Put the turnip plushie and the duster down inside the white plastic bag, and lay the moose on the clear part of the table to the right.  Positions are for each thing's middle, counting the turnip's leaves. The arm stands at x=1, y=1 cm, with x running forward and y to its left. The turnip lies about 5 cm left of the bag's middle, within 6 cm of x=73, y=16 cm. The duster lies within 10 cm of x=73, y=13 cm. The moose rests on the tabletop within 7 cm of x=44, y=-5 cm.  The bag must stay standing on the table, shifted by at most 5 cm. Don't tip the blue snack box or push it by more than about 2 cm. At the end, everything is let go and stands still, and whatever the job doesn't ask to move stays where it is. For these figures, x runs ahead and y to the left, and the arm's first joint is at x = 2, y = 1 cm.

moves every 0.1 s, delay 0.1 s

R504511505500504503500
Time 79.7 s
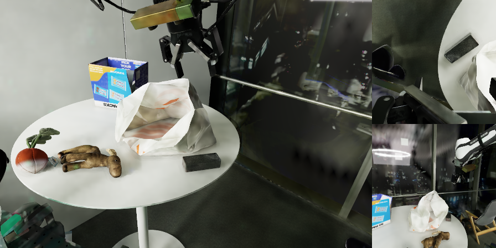C527 R510540389530595507415523548087e422466288

R509521509500507507500
R514533515499512511500
R519539520499515513500
R521535521499514512500
R523535523499515512500
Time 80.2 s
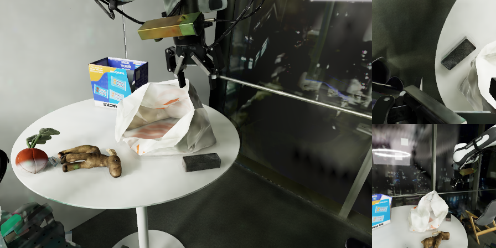C527 R511550391521598504419516556087e426466294

R523535523499515513500
R522531521499515512500
R522533521498515512500
R522534521498516512500
R521533521498515512500
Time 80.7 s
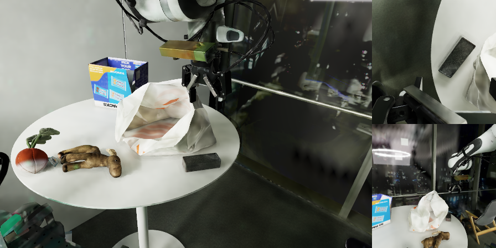C527 R517564397507600499428506569087e438468310

R522535521497515512500
R522537522497515512500
R521536522497515512500
R521538523497516512500
R521539523496516512500
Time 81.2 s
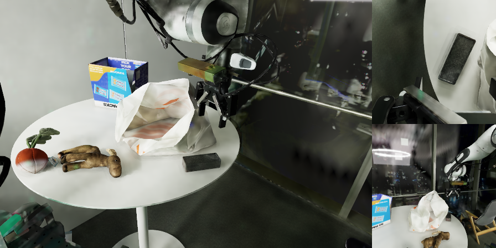C527 R523579403493600496441499580087e449474324

R520537522496515511500
R518539522495515512500
R516537520495515511500
R514534519496514511500
R512524516497511508500
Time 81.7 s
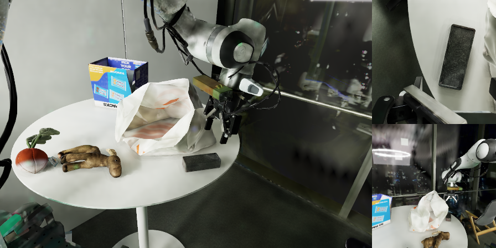C527 R527595408478597492456497590087e460485337

R508519513497509507500
R504514510497509506500
R502511509497508506500
R501509508498507506500
R502508507498507505500
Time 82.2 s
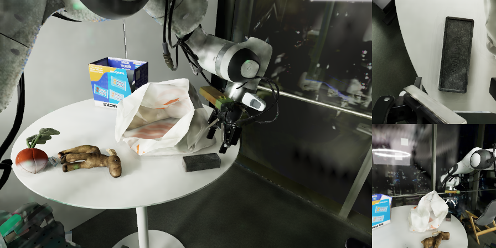C527 R528604410471595490465499593087e466493343

R502507507499506505500
R502506507499506504500
R501505507499506504500
R501504506499505504500
R501502506499504503500
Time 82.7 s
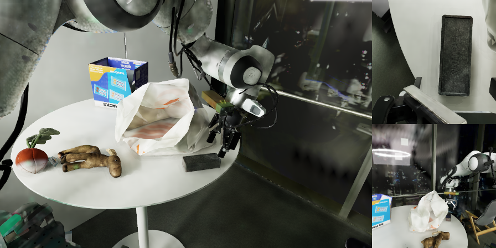C527 R528608410467594489469500595087e469497345

R502499506500504503500
R502497506500503502500
R502496505501503502500
R501496505501503502500
R501496504501503502500
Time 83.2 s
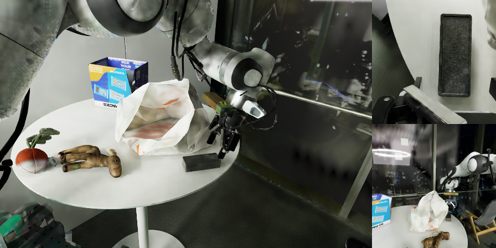C527 R528609411465593488471501596087e470498346

R501496504
R501498503
R500500502
hold
hold
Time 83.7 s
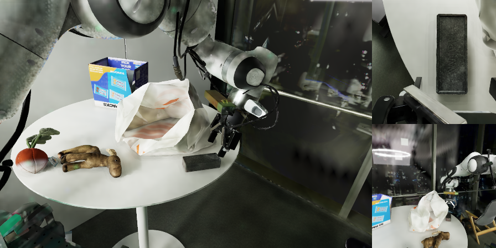C527 R529608412464593490473500596087e470499345

hold
hold
hold
hold
R498507499500500500484
R496514498500500500484
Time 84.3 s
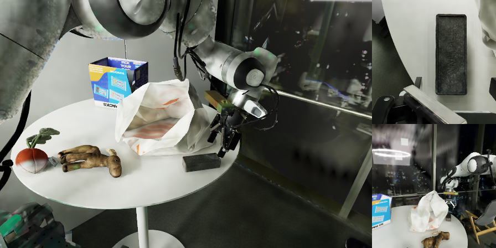C527 R528608412464593490473500596086e471499346

R495516498500500500487
R494519498
R495518498
R495516498
R495513497
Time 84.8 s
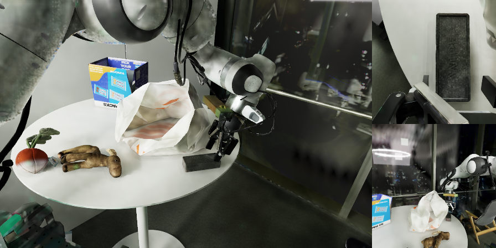C527 R527613412462592489473501596071e471501346

R495512497
R495511497
R495512498
R496511498
R497509498
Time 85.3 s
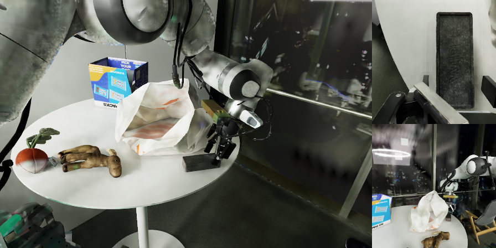C527 R526616411462592489473501596071e471501347

R497507498
R498505498
R498504499
R498503499
R498503499
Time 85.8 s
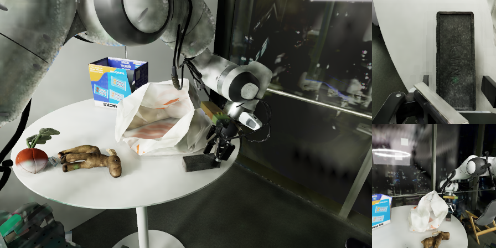C527 R525618411462592489473500596071e471502347

R498502498
R498500498
R498498498
R498496498
R499496498
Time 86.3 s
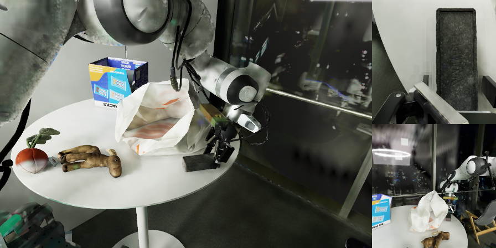C527 R525619411463592490474500596071e471501347

R499496498
R500498498
hold
R501501499
R502502500
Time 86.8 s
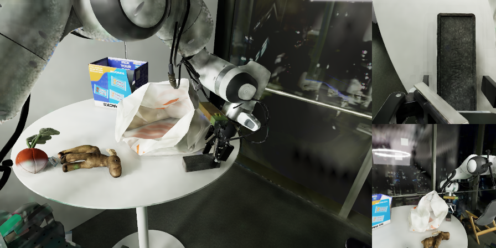C527 R525618411463593490473500596071e470500346

R501502500
R501502501
R501501501
R501501501
R501501501
R501501501
R501501501500500500460
R501501501500500500460
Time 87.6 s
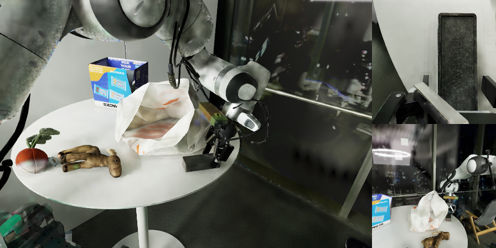C527 R525618410464593490473500596069e470500346

R501501501500500500460
R501501501500500500460
R501501501500500500460
R501501501500500500460
R501501501500500500460
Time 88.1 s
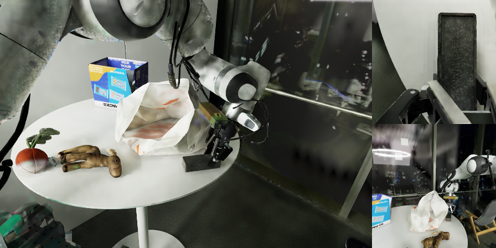C527 R525618410464593490473500596047e470500346

R501501501500500500460
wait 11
R501493496
R501485492
R499470477503498499490
R494455463505496499490
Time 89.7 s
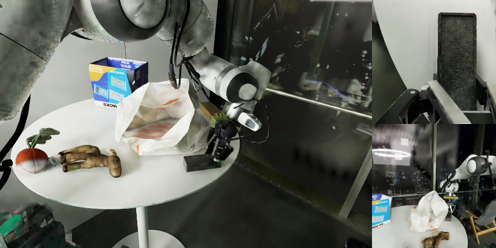C527 R526618411464593490473500596047e470499346

R482441451509494498490
R479448458508495498490
R469445454510494497490
R457444459512493496490
R446440461515492495490
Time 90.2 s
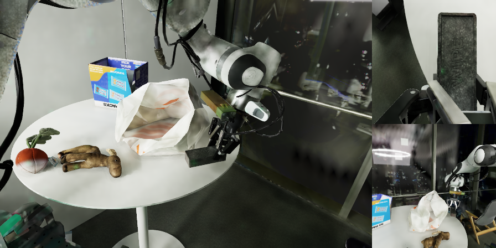C527 R525602400467594496466492594047e463487336

R452453469512494496490
R445452482513494495490
R440452495515493494490
R440459509514493494490
R443465516513494494490
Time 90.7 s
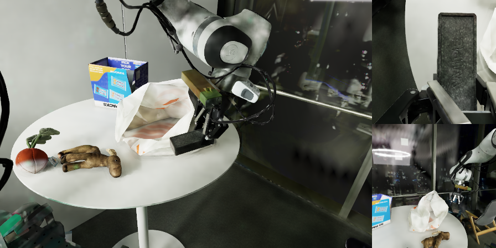C527 R512585396471595510458479588047e449473320

R449472519512495495490
R462482512509496496490
R469489515508497496490
R472493521508497496490
R471494529509497496490
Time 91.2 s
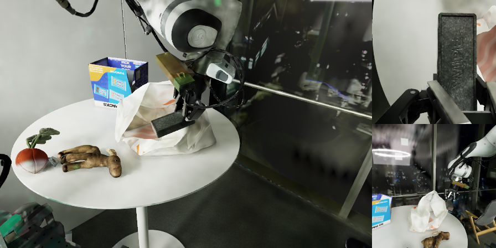C527 R499576406475595521453469583047e439468312

R475495523507497496490
R477498525507497496490
R480502529508497496490
R481504532508497496490
R484506527506497497490
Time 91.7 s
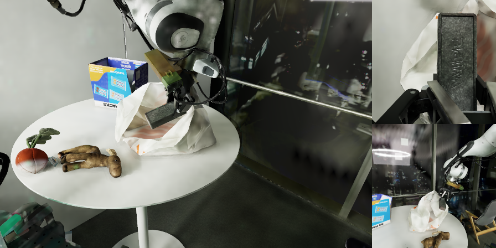C527 R492574419478593530450463578047e438468314

R487510524506497497490
R490511521506497498490
R492511519506497498490
R493509516506497498490
R494507514505497498490
